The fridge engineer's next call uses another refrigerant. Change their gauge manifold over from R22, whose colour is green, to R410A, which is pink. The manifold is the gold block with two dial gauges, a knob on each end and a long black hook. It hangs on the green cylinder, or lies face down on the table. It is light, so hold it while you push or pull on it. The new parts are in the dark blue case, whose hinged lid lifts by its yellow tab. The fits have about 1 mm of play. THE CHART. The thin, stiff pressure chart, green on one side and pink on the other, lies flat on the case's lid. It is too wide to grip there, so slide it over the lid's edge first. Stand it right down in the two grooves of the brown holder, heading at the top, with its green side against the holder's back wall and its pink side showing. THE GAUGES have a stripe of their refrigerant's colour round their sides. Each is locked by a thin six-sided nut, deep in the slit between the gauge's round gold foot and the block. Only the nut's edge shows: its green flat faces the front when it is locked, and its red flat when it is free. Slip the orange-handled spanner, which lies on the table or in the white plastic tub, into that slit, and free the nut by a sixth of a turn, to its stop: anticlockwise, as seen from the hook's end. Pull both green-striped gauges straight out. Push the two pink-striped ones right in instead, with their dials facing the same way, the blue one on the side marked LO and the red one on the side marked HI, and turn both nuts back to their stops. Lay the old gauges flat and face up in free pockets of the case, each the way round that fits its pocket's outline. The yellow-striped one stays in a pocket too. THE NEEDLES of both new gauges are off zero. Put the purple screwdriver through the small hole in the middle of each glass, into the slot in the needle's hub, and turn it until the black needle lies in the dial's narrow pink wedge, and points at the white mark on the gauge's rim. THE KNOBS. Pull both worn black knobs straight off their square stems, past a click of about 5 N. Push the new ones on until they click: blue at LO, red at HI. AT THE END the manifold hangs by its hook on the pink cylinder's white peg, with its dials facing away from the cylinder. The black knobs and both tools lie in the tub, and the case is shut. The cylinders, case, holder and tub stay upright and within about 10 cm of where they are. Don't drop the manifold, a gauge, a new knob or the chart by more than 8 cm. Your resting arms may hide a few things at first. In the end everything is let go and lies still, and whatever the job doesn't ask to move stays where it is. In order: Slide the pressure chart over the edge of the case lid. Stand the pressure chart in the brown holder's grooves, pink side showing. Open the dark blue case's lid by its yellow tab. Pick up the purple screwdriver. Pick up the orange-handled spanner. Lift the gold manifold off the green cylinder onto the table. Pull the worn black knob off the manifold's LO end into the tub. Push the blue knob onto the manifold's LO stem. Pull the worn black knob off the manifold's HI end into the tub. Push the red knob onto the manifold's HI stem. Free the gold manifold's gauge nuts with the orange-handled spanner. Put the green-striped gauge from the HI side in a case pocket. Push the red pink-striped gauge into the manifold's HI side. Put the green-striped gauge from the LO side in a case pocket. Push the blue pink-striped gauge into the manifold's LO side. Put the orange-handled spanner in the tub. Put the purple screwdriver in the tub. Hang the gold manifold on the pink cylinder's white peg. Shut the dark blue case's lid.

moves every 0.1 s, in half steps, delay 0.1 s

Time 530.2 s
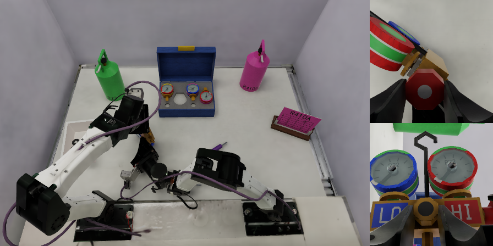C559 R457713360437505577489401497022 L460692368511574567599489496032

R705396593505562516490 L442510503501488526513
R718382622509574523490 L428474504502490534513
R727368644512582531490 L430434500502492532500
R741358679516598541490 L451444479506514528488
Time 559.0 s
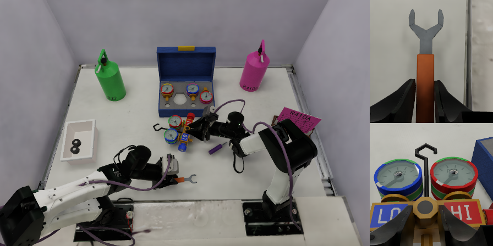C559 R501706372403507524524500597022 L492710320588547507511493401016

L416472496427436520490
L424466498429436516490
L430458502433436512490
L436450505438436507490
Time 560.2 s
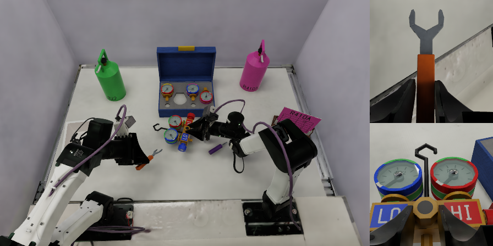C559 R501706372403507524524500597022 L465687332564568536576438481016

R502500504500504502490 L458448506451432481490
R461478510504502506490 L460450508449432479490
R419456514507498512490 L462450508449434479490
R381438518511494517490 L463450510451432479490
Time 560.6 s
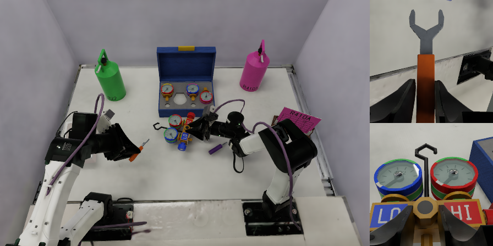C559 R500705373403506525525499597022 L457680336555571544571432521016

R363440513509490519490 L465450512451432479490
R369450511505492516490 L465452520455428478490
R375454515503494516490 L462452530457424480490
R377450517505496516490 L483466555461428480490
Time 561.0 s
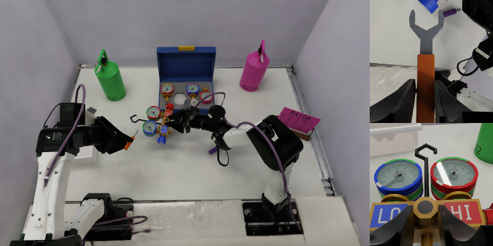C559 R479694374402495517517492598022 L451672341547575547551433555016

R375448519505496516490 L506476574467434480490
R413472511501498510490 L514508567473454485490
R454496506 L515528555482474491490
R488518503492502500490 L502522536494484496490
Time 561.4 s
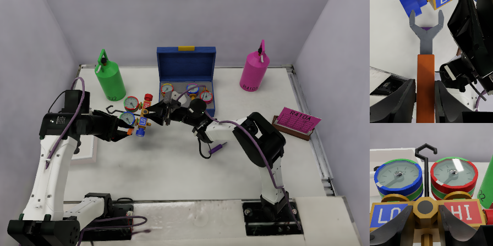C559 R461683376402485512514486598022 L452671351541580544529443577016

R498524508492504498490 L499510516500492498490
R500522508494504498490 L498500506
R500520508494504500490
R500520508494504500490
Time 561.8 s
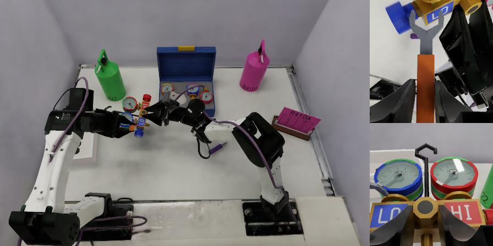C559 R460683376402486511513487598022 L452673354541580545524444579016

R500518508494504500490
R500512506 L498500498
L498500498
R500494500 L498500496
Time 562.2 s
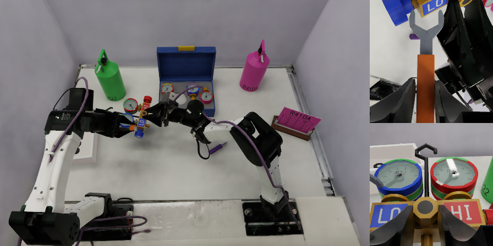C559 R460687377402488514515490598022 L452673354540580545524444579016

R500494498 L498500496
R500494498
R502494498
R502494498
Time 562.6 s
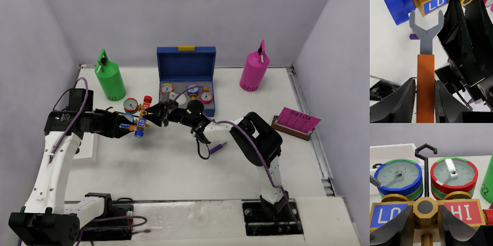C559 R460687377402487514515490598022 L452673354540580545524443579016

R500496498
hold
hold
hold
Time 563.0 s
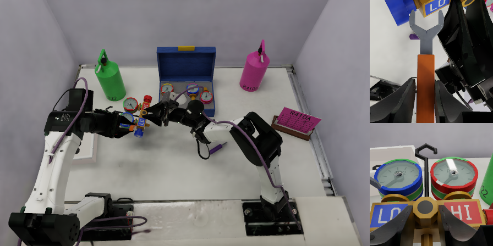C559 R460686377402486514516490598022 L452673354540580545524443579016

L500506508
L499510516502504502490
L497514522
L497516528
L497512522
L497510520
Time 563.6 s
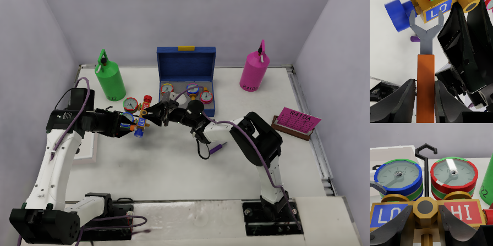C559 R460686377402486514516490598022 L452675355540580544524444579016

L497508516
L499508514
L503508514502502500490
L505506512
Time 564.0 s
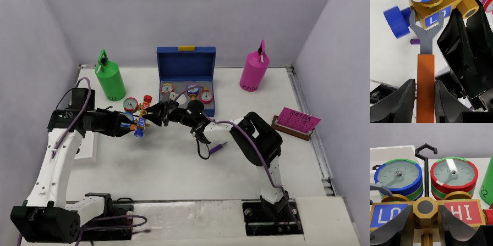C559 R460686377402486514516490598022 L452676356540580545524444579016

L507506512
L505510512
L505514514
L503512512
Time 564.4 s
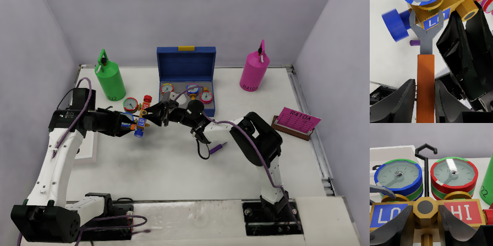C559 R460686377402486514515490598022 L452677357540580545524443579016

L503508512
L503502510
L503502510
L504502508
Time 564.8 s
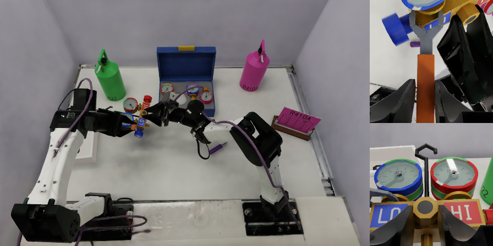C559 R460686377402486514515490598022 L452678358540580545524443579016

L504502508
L502502506
L502500506
L500500502
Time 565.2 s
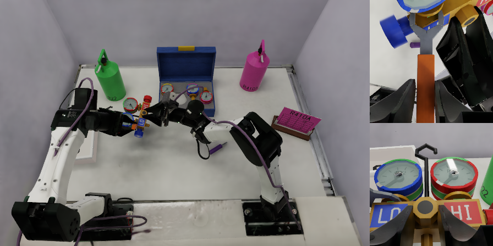C559 R460686377402486514515490598022 L452679358540580545525443579016

hold
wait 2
L500492492496500500490
L503484482494500500490
L503474478494500500490
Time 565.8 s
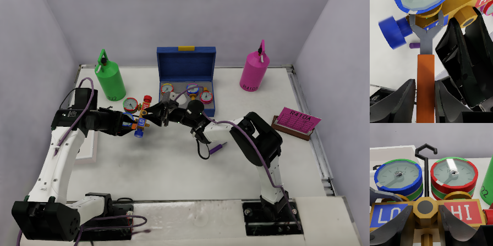C559 R460686377402486514515490598022 L452679359540580545525443579016

L505464474
L501468474
L496478472498498500490
L490486471498496498490
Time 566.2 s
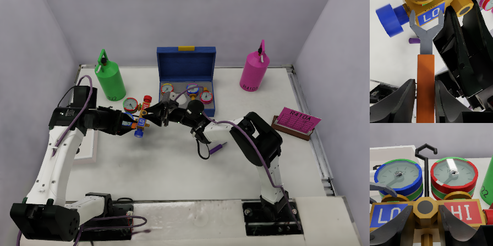C559 R460686377402486514515490598022 L453675357540580544525444579016

L489486473
L493490480
L495496486
L497500488
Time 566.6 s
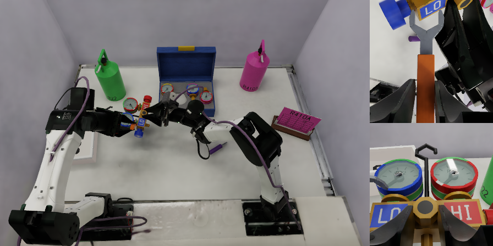C559 R460686377402486514515490598022 L452674355540579546524443578016

L497500488
L497500488
L497500488
L497498490
L498496492
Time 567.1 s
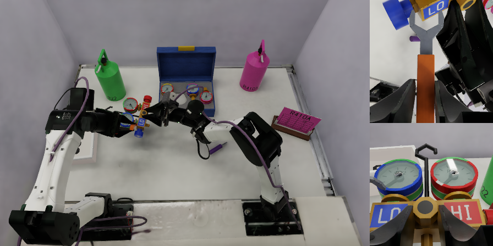C559 R460686377402486514515490598022 L452674355539580545524444579016

L502494494
L502494496
L502492498
L502494500
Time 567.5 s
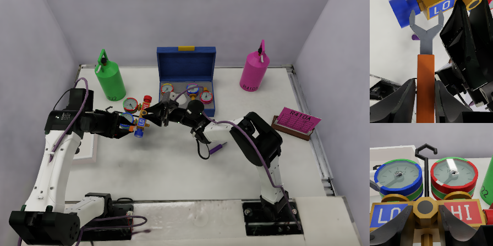C559 R460686377402486514515490598022 L452674354540581544523445580016

L502496502
L500496504
L500496504
L500496504
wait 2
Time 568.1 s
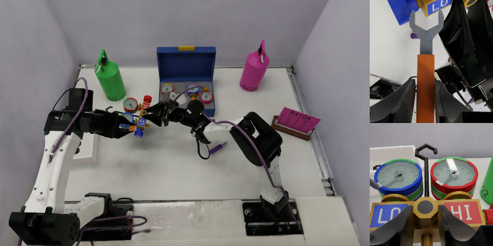C559 R460686377402486514515490598022 L452673353540580544523444580016

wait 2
L499506510502502500490
L499510518504504500490
L499516524504504502490
L497520526504506502490
L499522522504506502490
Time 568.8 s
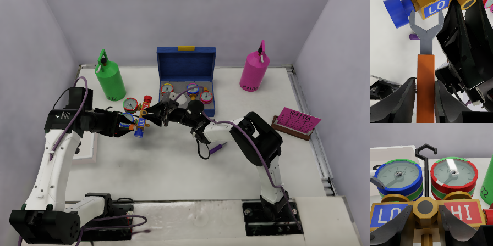C559 R460686377402486514515490598022 L452674355541580544523444580016

L497522516
L501522510
L504522508
L506520506
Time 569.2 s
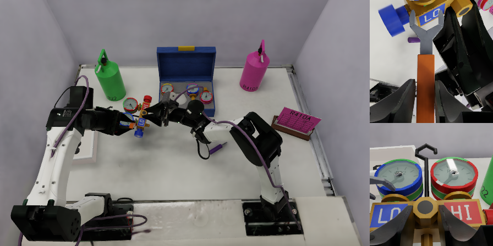C559 R460686377402486514515490598022 L451675357541579545524443579016

L510520507
L508524506
L506528508
L506526506
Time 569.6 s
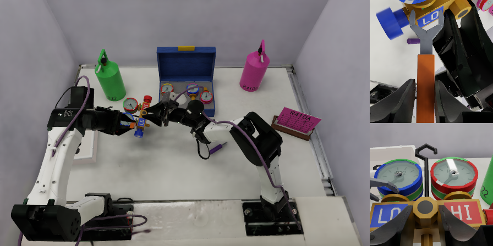C559 R460686377402486514515490598022 L452676358541579545524443578016

L504522506
L504518504
L504516502
L504518502
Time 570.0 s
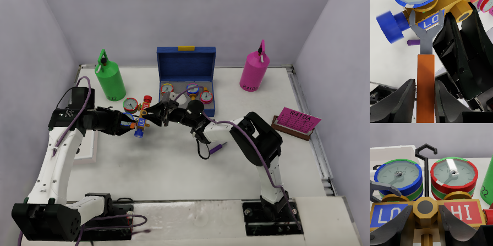C559 R460686377402487514515490598022 L452676358541579546524442578016

L504518502
L504514502
L502508502
hold
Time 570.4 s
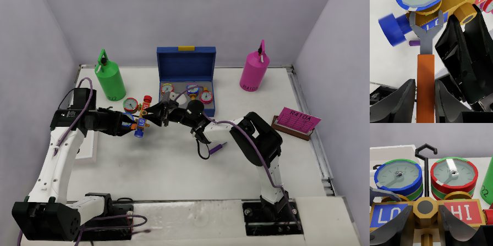C559 R460686377402487514515490598022 L452678358541579545525443578016

hold
hold
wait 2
L500494492494498502490
L501486484492496502490
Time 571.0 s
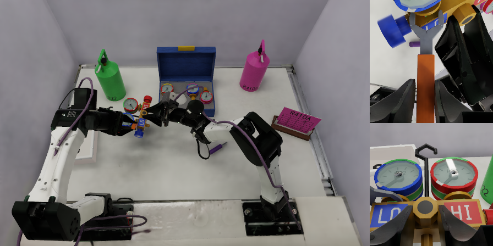C559 R460686377402487514515490598022 L452679359541579545525443578016

L503476478492496502490
L503466474492496500490
L499468472496496498490
L493472474
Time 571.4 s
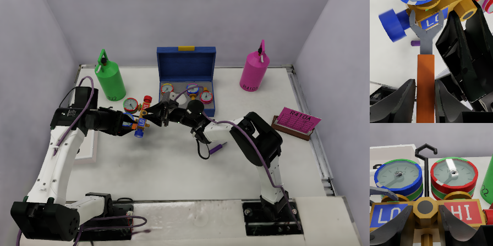C559 R460686377402487514515490598022 L453677357540581544526444579016

L489478473500496496490
L489478477
L491480481
L493484486
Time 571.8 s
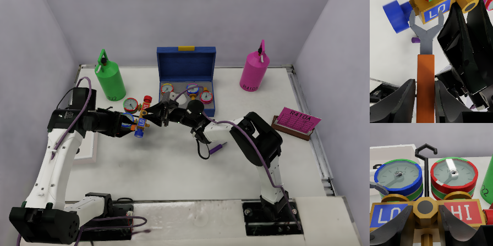C559 R460686377402487514515490598022 L452675355539580544525444579016

L497488488
L497488490
L497486490
L497488490
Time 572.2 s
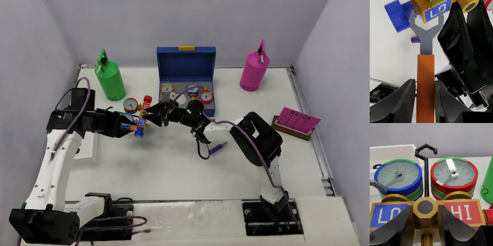C559 R460686377402487514515490598022 L452675355539580544524444579016

L499488490
L500486494
L500488496
L500492500
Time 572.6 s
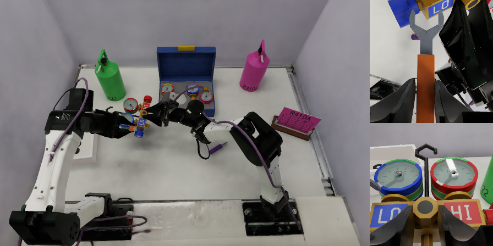C559 R460686377402487514515490598022 L452674354540580544523445580016

hold
hold
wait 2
L499506510502502500490
L499510518504504500490
